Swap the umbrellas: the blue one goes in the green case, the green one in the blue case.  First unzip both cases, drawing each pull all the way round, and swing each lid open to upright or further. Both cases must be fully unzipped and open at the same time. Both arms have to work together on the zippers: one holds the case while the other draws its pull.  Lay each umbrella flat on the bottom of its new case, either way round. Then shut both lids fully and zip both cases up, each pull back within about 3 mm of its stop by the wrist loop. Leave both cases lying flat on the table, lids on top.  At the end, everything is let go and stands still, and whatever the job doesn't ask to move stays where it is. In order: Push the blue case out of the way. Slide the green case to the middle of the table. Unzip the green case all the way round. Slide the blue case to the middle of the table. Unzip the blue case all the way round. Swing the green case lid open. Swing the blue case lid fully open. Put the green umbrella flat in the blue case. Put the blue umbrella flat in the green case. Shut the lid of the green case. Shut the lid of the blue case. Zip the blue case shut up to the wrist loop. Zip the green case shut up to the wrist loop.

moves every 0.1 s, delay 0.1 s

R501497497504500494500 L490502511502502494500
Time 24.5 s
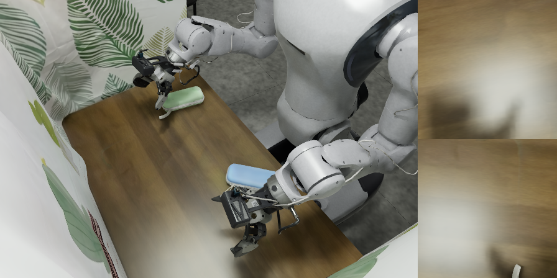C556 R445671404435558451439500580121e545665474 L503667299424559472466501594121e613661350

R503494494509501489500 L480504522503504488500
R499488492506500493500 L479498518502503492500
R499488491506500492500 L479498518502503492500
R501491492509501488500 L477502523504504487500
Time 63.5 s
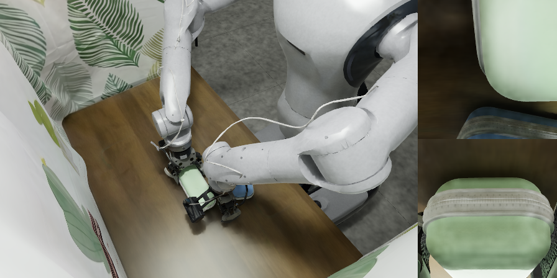C556 R481719359513597478588499547083e481620443 L508719335499600502455498589121e552596308

L514501475
L512500479
L509500484
L507501486e510502492
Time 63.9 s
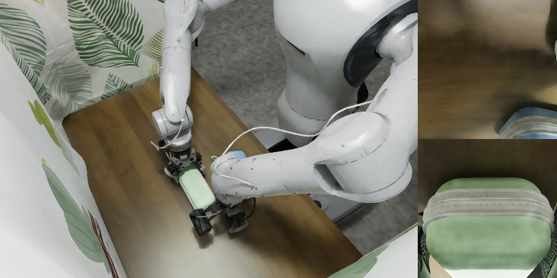C556 R481719359513597478588499547083e481620443 L512719327499600501455498589121e556594304

L504501486e508503493
L502501486
L497501487
L494501486
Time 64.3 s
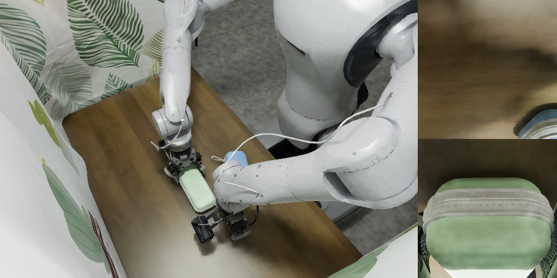C556 R481719359513597478588499547083e481620443 L513719321500600502455499589121e558595302

L491500488
L489501490
L487501492
L486501492
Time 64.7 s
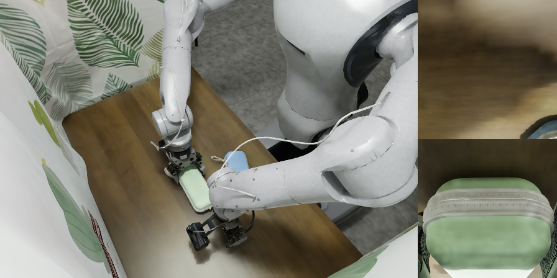C556 R481719359513597478588499547083e481620443 L509719317500600501455499589121e557595303

L483501491
L482501490
L482501490
L483501491
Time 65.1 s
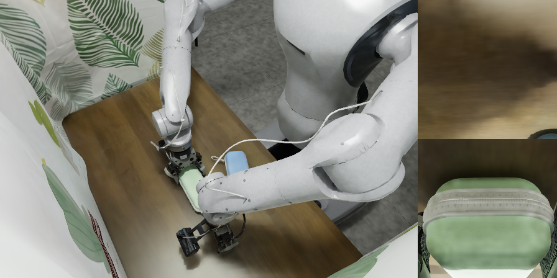C556 R481719359513597478588499547083e481620443 L503719314500600501455499589121e555597306

L484501492e497511505
L486501494e497512505
L488502499
L488502502
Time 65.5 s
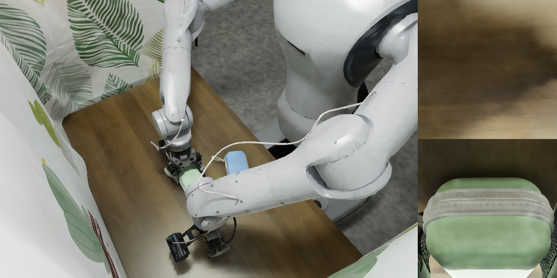C556 R481719359513597478588499547083e481620443 L497719311500600501455499589121e553600308

L488501505
L488501507
L490501510
L492501511
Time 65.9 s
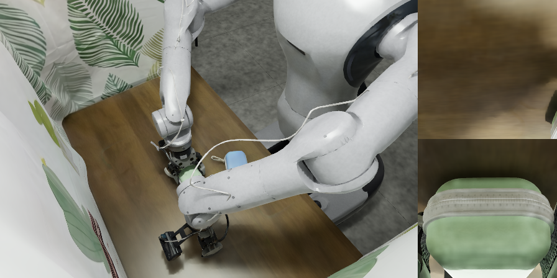C556 R481719359513597478588499547083e481620443 L492719312499600501455499589121e550603312

L494502515
L494502518
L492502524
L491501527
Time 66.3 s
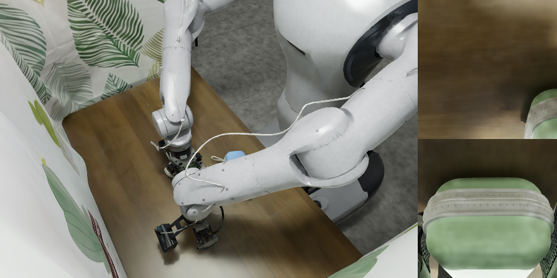C556 R481719359513597478588499547083e481620443 L489719318499600500455499589121e548604315

L495501521
L496502519e498508506
L495503520e498510507
L495503522
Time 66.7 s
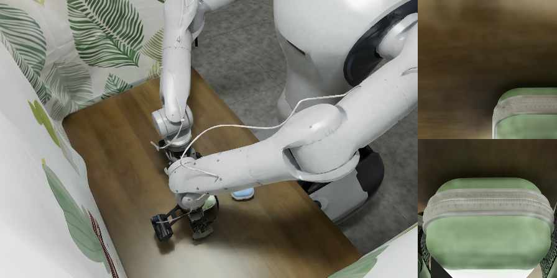C556 R481719359513597478588499547083e481620443 L485719324499600499454500589120e546605318

L497502518
L498502516
L500503512
L501503511
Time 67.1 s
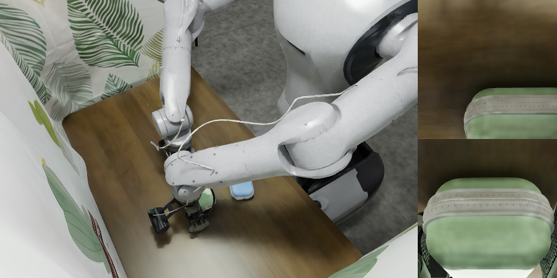C556 R481719359513597478588499547083e481620443 L483719329499600500455500589120e545607321

L500502511
L499502513
L499502513
L500503512
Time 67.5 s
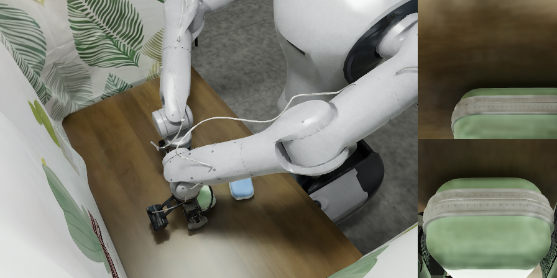C556 R481719359513597478588499547083e481620443 L482719331499600500455500589120e544607323

L502503509
L502502507
L502502507
L502502507
L502502507
L502502507
L502502507
L502502507
L502502507
L502502507
L502502507
L502502507
L502502507
L500494502
L498487496
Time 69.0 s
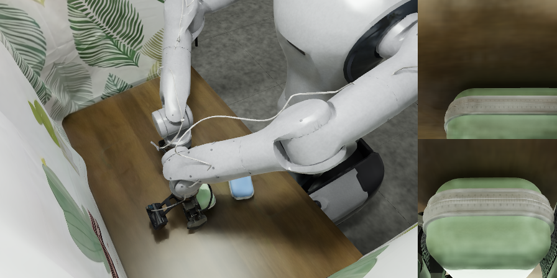C556 R481719359513597478588499547083e481620443 L482719331499600500454500589120e544607323

R498498507 L498474497
R497496514 L498466498
R495495513 L497470497
R492496520500499501490 L506481498499492500500
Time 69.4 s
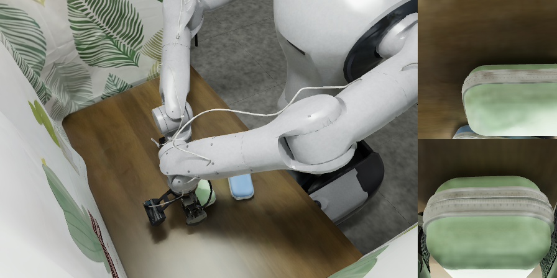C556 R481719362514596478588498547083e480619446 L481709332500600502455499589120e544601319

R491498530 L517489501499485500500
R492500525 L513494501500490501500e513497482
R493499525500499500490 L514495502501490500500e513501483
R492497530 L519497503500485500500
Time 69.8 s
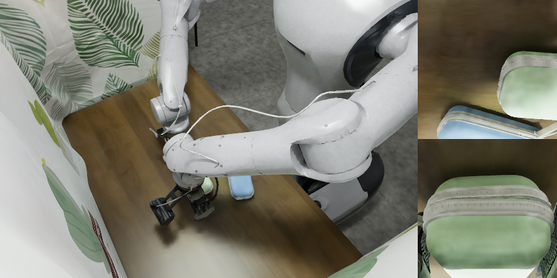C556 R479718372514597478588499548083e478617455 L486705332499600501442499581120e548597313

R492499525 L515499503500489500500
R492499525500499500490 L516500505501489500500
R493498529 L520500505500485500500e514503486
R493499525 L516502505500490500500e508498492
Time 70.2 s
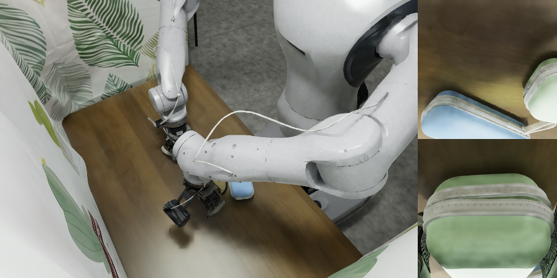C556 R477718383514597478587498550083e477615464 L493704334499600501427499568120e554599307

R493499525 L515500503499490499500
R493498530500498500490 L518499504499485500500
R493499525 L515500502499490500500
R496498524 L516500504499490499500e504494495
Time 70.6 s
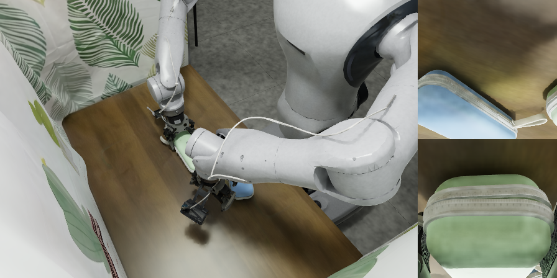C556 R475719394515597479586498551083e477613473 L499704338498600501416498554120e557598304

R499498530 L519500506499485500500e506495494
R498499525500499500490 L514499503499491500500
R508499522 L515499504500490500500
R518498523 L518499507499484500500
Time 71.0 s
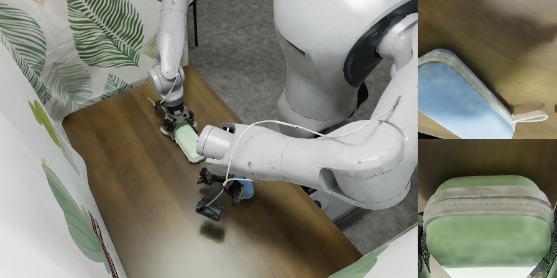C556 R475718404515597479585498552083e478611481 L505704340499600500408499540120e558596302

R515499518 L514501505500490499500e497486502
R519499509500499500490 L514501506500491500500e495484503
R525499505 L514498502498488500500
R526500505e501497504 L515500504499491499500
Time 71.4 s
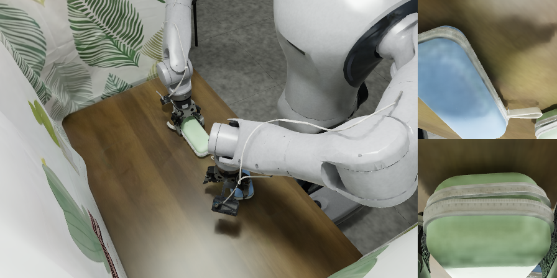C556 R482718409514597479585499552083e480610487 L511704344499600500402499522120e559593302

R515502504e499497500 L513500503499490500500
R506502501 L515500505499488500500
R503502499 L515500505500489500500
R502501499 L509500502500494500500
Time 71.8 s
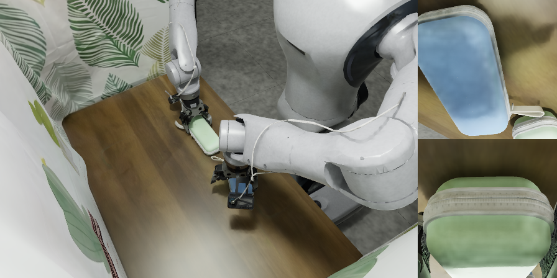C556 R488719411515597479585499553083e480610488 L517704347499600499400499506120e560593300

R502500499 L507501501500496500500
R502500499 L507501502500494500500
L509501502500494499500
L507500502499495500500
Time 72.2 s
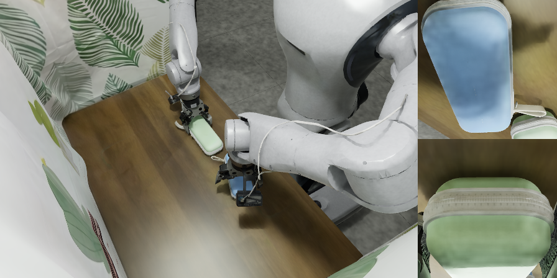C556 R488719411514597479585499553083e480610488 L520704348499600499400499498120e561594300

L506500502499496500500
L507500502500496499500
L506500501500495500500
R501500500500499500538 L504501500500497500500
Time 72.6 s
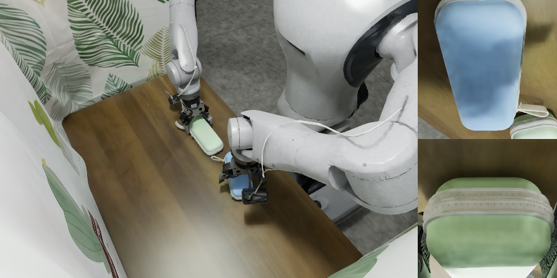C556 R488719411514597479585499553083e480610488 L522704349499600498400499491120e562594299

R500500500500499500538 L502501499
R499500500500500500529
R498500500500500500510
R498500500
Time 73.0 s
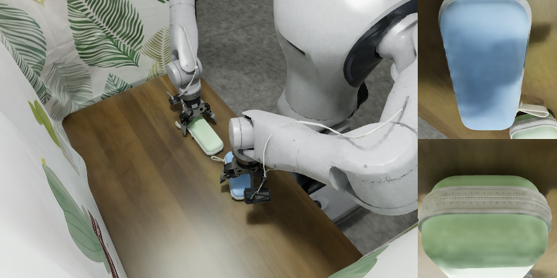C556 R489719411515597479584499554119e480610488 L523704349499600498401499490120e562594299

R498500500
hold
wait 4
R502485495504500503500 L501514498502500500488
R505472491509500506500 L502529497504500501488
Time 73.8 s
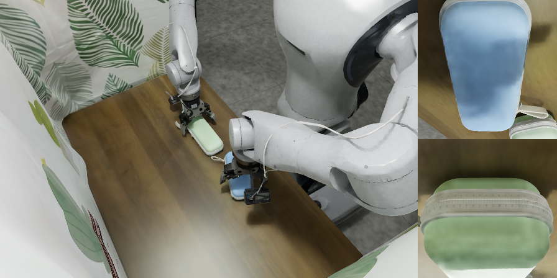C556 R488718411514598483585498553120e479609486 L522706349498600500401498490116e563596299

R509464484509499507500 L505537495504499500493
R506477488505499504500 L504524497
R499487487500491502500 L502515498
R493491489500484502500 L499515501
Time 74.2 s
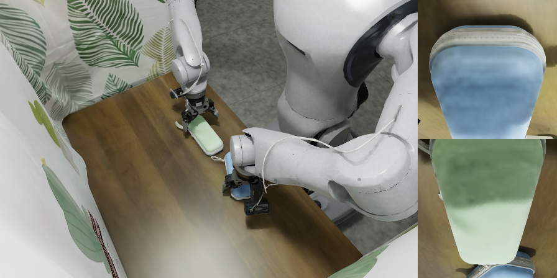C556 R490708407508599491582498557120e477606481 L523716348498600503401499489109e563602299

R489491485500482503500 L501511501500500500460
R488493484500482503500 L501504501500500500460e502506500
R488495483500482502500 L499500500500500501465
R488496482500483502500 L499500500500500501477
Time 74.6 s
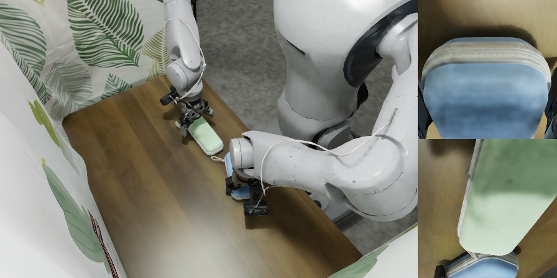C556 R487705402508599493566500576120e475604475 L524719348499600503401499489084e563604300

R488498482500483502500e496490475 L499500500500500500477
R489499483500482502500e496488473 L499500500500500500477
R487499485501482503500 L492494498500498500490
R488499484501482503500 L485488496500496500490
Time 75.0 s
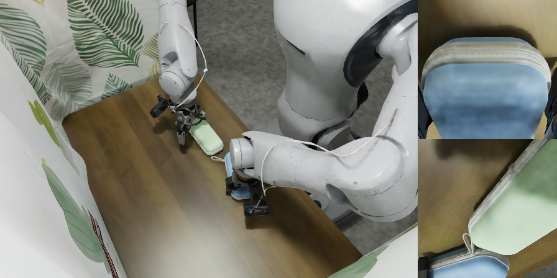C556 R482705395507600495543501590120e474601466 L524719348499600503401499488084e563604300

R489499483501482502500 L472490493500492501490
R490500482500482502500e501485470 L465495492500490502490
R490501483500483502500e502480467 L464498491500489501490
R485499485501482503500 L466499493500489500490
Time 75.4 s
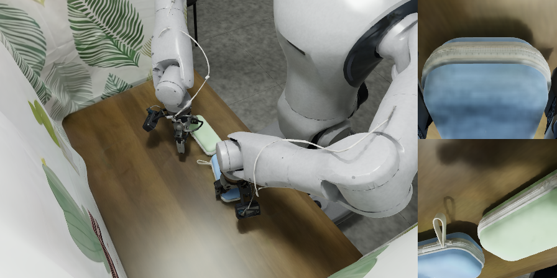C556 R478705388506600497518502598120e474598456 L513716345498600503403499476084e561604302

R487499485501482503500 L464499493500490500490
R489500485501482503500e507483467 L464499493500490501490e490513512
R490500485501483502500e509479464 L467501493500490501490e492515513
R487498488501485503500 L473504496501491500490
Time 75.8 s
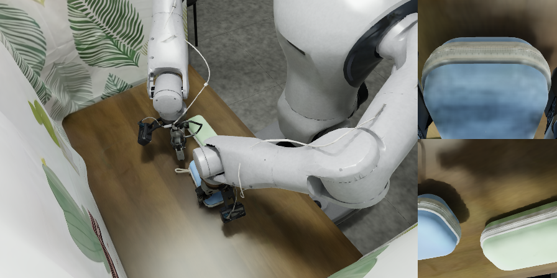C556 R474704382504600499491502600120e476592445 L499716341497600502408498461084e556607307

R490499490501489503500 L478504497500493500490
R491500490501488502500 L486504499500496500490
R492500489500487502500e511490476 L493504501
R492500490500489502500e511490478 L496504501
